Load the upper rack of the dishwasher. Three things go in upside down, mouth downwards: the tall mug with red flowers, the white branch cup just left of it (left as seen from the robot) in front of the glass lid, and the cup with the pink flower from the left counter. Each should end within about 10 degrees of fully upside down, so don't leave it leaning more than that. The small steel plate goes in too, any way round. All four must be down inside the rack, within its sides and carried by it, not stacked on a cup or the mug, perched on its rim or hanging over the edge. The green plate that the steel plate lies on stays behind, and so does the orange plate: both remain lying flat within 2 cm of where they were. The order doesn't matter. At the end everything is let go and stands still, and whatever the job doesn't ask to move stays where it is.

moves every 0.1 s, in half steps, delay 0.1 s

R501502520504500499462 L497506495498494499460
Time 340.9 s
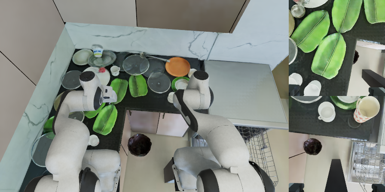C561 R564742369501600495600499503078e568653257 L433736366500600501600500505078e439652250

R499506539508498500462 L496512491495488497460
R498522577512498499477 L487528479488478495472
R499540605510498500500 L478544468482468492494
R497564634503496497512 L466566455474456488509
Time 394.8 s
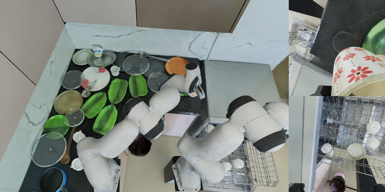C561 R672779344467592523511528405076e600656310 L589771412539592491463524590005e495693329

R423422675555460534500 L434402491430438465494
R425422674555458534500 L433406494430436465494
R426420672558458535500 L431402494430438465494
R420418665560454537500 L429400495430438465494
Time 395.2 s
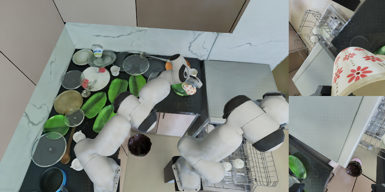C561 R657767369446576536521553418076e598655310 L581761417561576478447560560005e486685333

R417420660563452538500 L426400493430438465494
R408422648565450540500 L424400494430440465494
R399424637568450543500 L424402492430440465494
R389426621570450545500 L422404492428440464494
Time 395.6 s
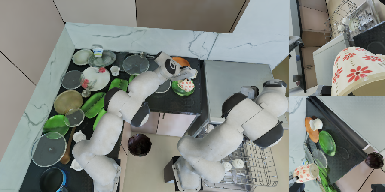C561 R637752391421549537524580445076e598657315 L570749423583552480450586512005e475677335

R384426608570450545500 L422406490428440464494
R379428595570452545500 L419410489428442464494
R377428587568452545500 L417412487430442465494
R374436584564458542500 L422420482435448470494
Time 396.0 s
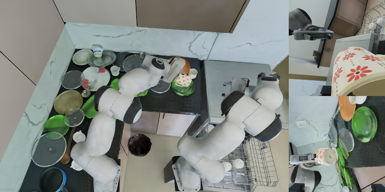C561 R618743401407523527516595473076e600659320 L560740427595532493468591474005e468671334

R375446586559462539500 L427426478442452473494
R379464578546474530500 L450438473454462480494
R383476571536482522500 L472450470464468486494
R402484552524490515500 L511460462473480492494
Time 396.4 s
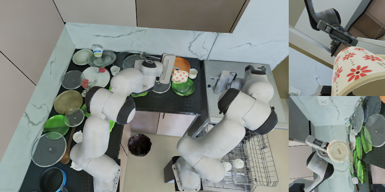C561 R596737410401506513505600493076e598661325 L552734429598519508488584448005e463665330

R414488537517494510500 L541468457483488496494
R439492521512500507500 L549472457489496498494
R458492512512502507500 L547474458494502499494
R480488509512504505500 L531474468
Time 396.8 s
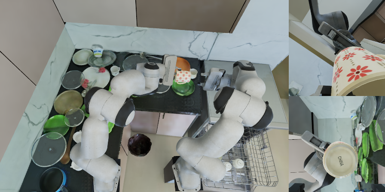C561 R584738413400502507502600494076e596662327 L558733425598518510491581442005e463664328

R495486512513506503500 L516474480
R502484516513508503500 L505476488
R504484518513508503500 L503476489
R504486518513508503500 L503478489
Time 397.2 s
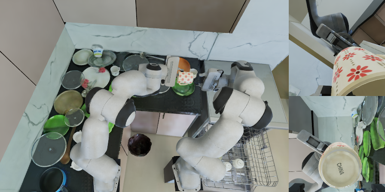C561 R583737412400502506502600495076e595661327 L560732424598517509491581442005e464664328

R504488518513508503500 L502482489
R503490514509506504500 L500490490
R502494508507504502500 L496500493
R503496503 L493506496
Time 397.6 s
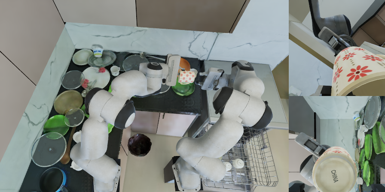C561 R583736414400500509500600499076e595661327 L561728423598517510492581441005e463663326

L493508496
L495506497
L499502496
hold
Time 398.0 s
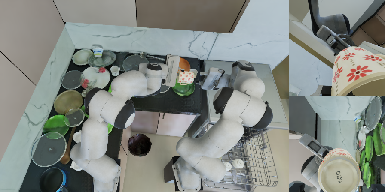C561 R583736414400500510500600500076e595661327 L560730423598518510491580441005e463662326

hold
hold
hold
hold
hold
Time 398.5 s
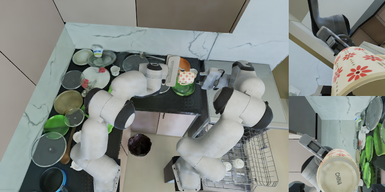C561 R583736414400500510500600500076e595661327 L560729422598518510491580441005e463662326

hold
R491502504
R481504509500502498500
R465504508
R452504507
R449500502
R451498500
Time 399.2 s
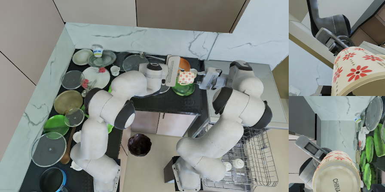C561 R578737415401500510500600500076e594661327 L560729422598518510491580441005e463662326

R456496498
R461496499
R465496498502500500500
R468496495
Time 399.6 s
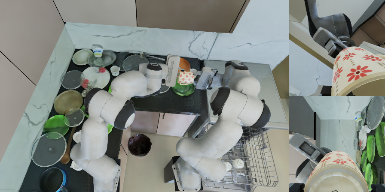C561 R572737415401500510500600499076e592659326 L560729422598518510491580441005e463662326

R477498497
R487498497
R494498499
R496498499
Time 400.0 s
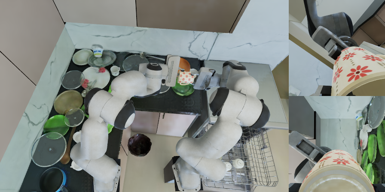C561 R570737415400500510500600500076e591659326 L560729422598518510491580441005e463662326

R496498501502500500460
R496498501502500500460
R496498501500500500460
R496498501500500500460
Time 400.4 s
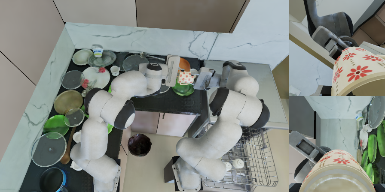C561 R570736415400500510500600500074e591659326 L560729422598518510491581441005e463662326

R498498500500500500460
hold
hold
hold
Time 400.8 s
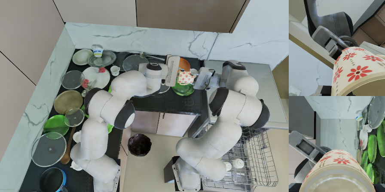C561 R570736415401500510500600500074e590659326 L560729422598518510491581441005e463662326

hold
hold
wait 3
R497498497500498500490 L502500500500500500528
R497498497 L503500497500500500528
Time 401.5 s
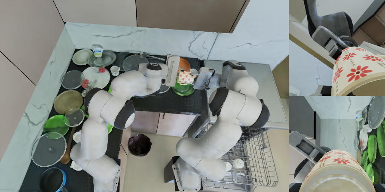C561 R569736415400500510500600500074e590659326 L560729422598518509491581441020e463662326

R510498489498494500490 L493500498502502500524
R525498486498494500490 L481498498502504500500
R570504481493494498490 L449498502
R609510476490496494490 L422500502
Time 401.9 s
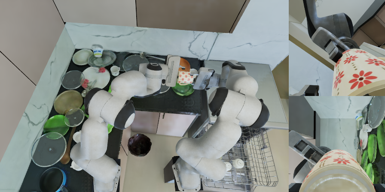C561 R570737414400501510500600499074e591659325 L560729422598517509492580441033e462662326

R662526471478508485490 L404502504
R699540471466520477490 L400502502
R718558464455532468490 L416502500501500504500
R721570459447540461490 L436502497501498506500
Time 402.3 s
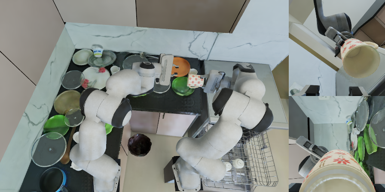C561 R594741409403513519511599487074e594659323 L548729425598516509492581441033e459661326

R712574451445542460490 L461502493
R703570445445542458490 L477502489
R694566435445542458490 L485502487
R690562427445542458490 L487504489
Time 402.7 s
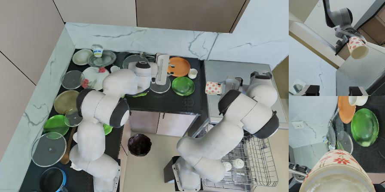C561 R625753401416540536525588459074e598659319 L544729425598516510493580441033e457659325

R684558410447542459490 L487504491
R679554399447542459490 L488502493
R669554383449542461490 L491500496
R658552371449542461490 L495500497
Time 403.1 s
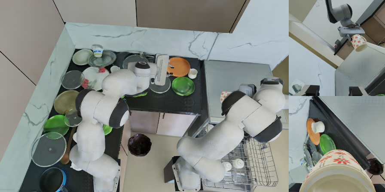C561 R652762387436566540530569434074e600658317 L543729424598518510491581442033e457659324

R643552359452540462490
R630552347454540464490
R618550340455540466490
R613548335457540465490
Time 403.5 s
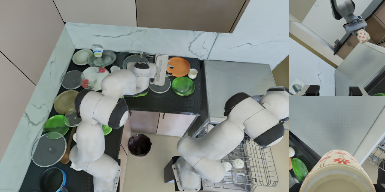C561 R673770365459585534526547415074e602658314 L542729424598518510491581442033e456658324

R608548334457540467490
R608546334459540467490
R607552336460540469490
R610558340461540468490
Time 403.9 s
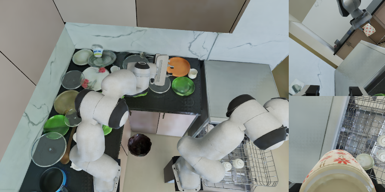C561 R689777341482595524513527405074e604659312 L543729424598519509490581442033e456658324

R609580346462538472490
R606600351465534473490
R599630363467528481490
R595654374470524485490
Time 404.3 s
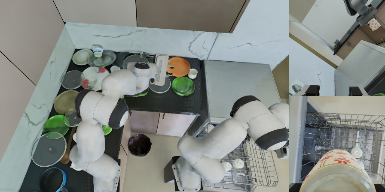C561 R701787318499599511499511401074e611664314 L543729424598519510490581442033e456658324

R588680396477518491490
R583700416483510496490
R575716437490502500490
R571726446492500502490
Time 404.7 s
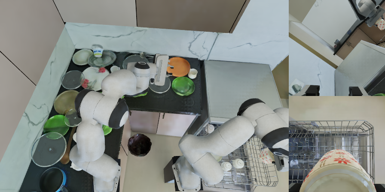C561 R709810304503600501490502400074e625679317 L543729424598519510490581442033e456658324

R569728455
R566728459499498502490
R558718469
R552708477502500500490
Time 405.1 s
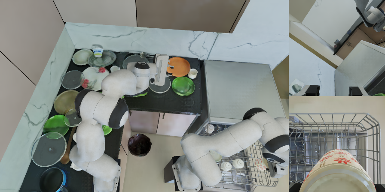C561 R714839297500600499490499400074e639702316 L543729424598519510490581442033e456658324

R542696488
R534688496
R529666501503500497490
R525646502
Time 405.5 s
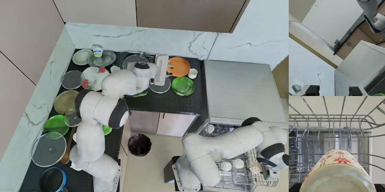C561 R716863296499600498491498400074e645723313 L543729424598519510490581442033e457658324

R523618501
R522596499
R522576499503504497490
R520564497503504497490
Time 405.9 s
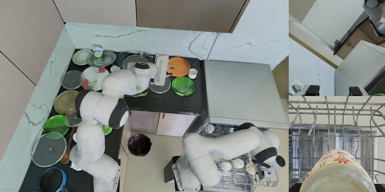C561 R717876296499600498492498400074e645737311 L543729424598519509490581442033e457659324

R516550498
R512538497
R509532496
R507526496
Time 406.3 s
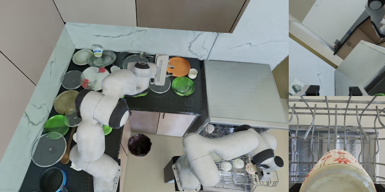C561 R718878296500600498493498400074e645741311 L543729424598518509490581442033e457659324

R505524495
R503524495
R501524496
R501518498
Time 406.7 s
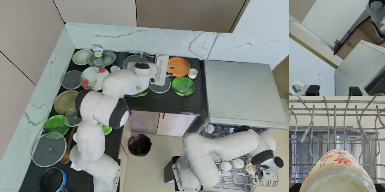C561 R719880296500600499491499400074e645742310 L543729424598518509490581442033e457659324

R502510500
R503502503
R503496505
R501494504
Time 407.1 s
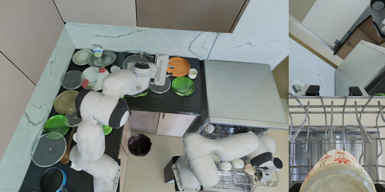C561 R719882296500600500490500400074e645745308 L543729424598518509490581442033e457659324

R499494502
R496496499
R496496499
R496496499
R496496499
R496496499
R496496499
R496496499
R496496499
R498496499
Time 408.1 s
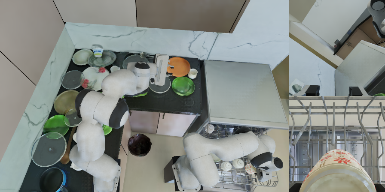C561 R719882296500600500490500400074e645745308 L543729424598518510490581442033e457659324

R498496500
R500496500
hold
hold
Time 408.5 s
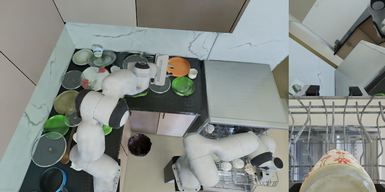C561 R719881296500600500490500400074e645744308 L543729424598518510491581442033e457659324

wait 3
R500506500
R500512500
R500514500500500500514
R502518500500500500505
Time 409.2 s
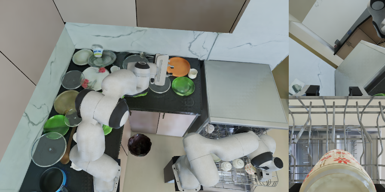C561 R719881296500600500490500400074e645744308 L543729424598518510491581442033e457659324

R502518500500500500505
R504518499
R504502499
R504488499500498498500
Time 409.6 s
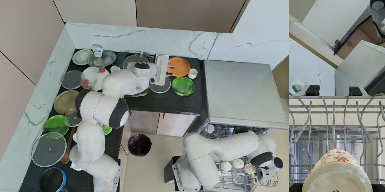C561 R719881296499600500491500400076e645743308 L543729424598518510491581442033e457659324

R504454499
R503424497e510418500
R489396498499498496500e510382506
R476378502
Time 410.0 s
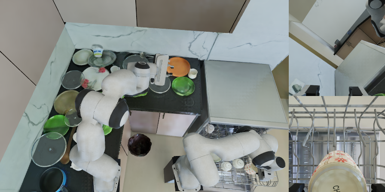C561 R720874296500600499491499400076e645736309 L543729424598518510491581442033e457659324

R441360510
R410346518
R388342523
R379340525502500501500
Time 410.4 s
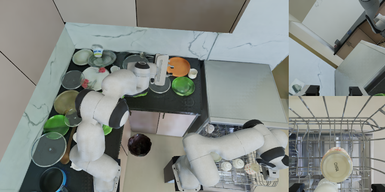C561 R714854297501600499491499400076e644715311 L543729424598518510491581442033e457659324

R386358523
R401378518502500501500
R426412510
R449440500
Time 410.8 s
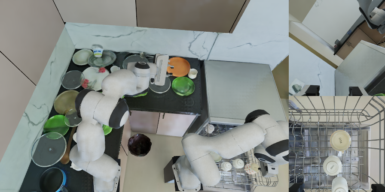C561 R699834302498600500491500400076e637693313 L543729424598518510491581442033e457659324

R471468492
R489488490
R500500490
R506504490
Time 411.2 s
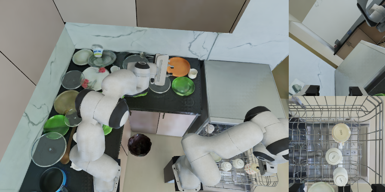C561 R696830301498600501491500400076e634687313 L543729424598518510491581442033e457659324

R508506492
R511504493
R509506494
R507506496
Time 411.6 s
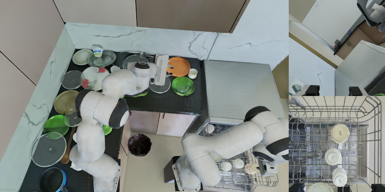C561 R696830301499600500491500400076e633687313 L543729424598518510491581442033e457659324

R505508497
R504508499
R502508500
R504506501
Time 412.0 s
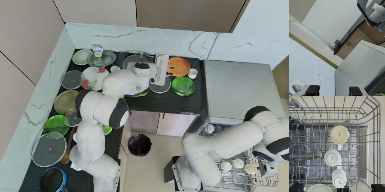C561 R696830300500600500491500400076e634687314 L543729424598518510491581442033e457659324

R504504501
R506502501
R506500501
R504500501
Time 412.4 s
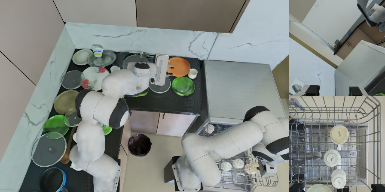C561 R697831300500600499491499400076e634688314 L543729424598518510491581442033e457659324

hold
hold
hold
hold
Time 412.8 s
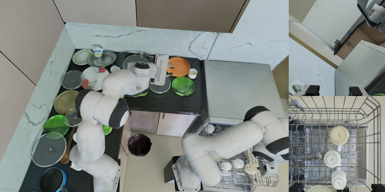C561 R697831300500600499491499400076e634688314 L543729424598518510491581442033e457659324

hold
hold
hold
hold
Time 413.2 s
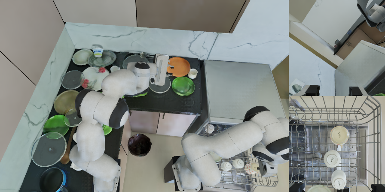C561 R697831300500600499491499400076e634688314 L543729424598518510491581442033e457659324

hold
hold
hold
hold
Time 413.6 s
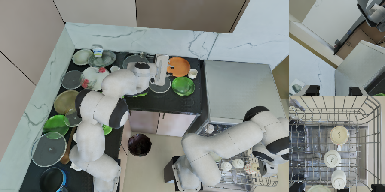C561 R697831300500600499491499400076e634688314 L543729424598518510491581442033e457659324

hold
hold
hold
hold
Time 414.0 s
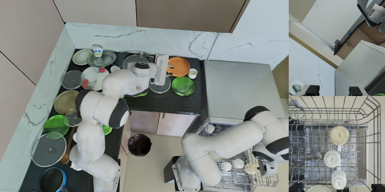C561 R697831300500600499491499400076e634688314 L543729424598518510491581442033e457659324

done
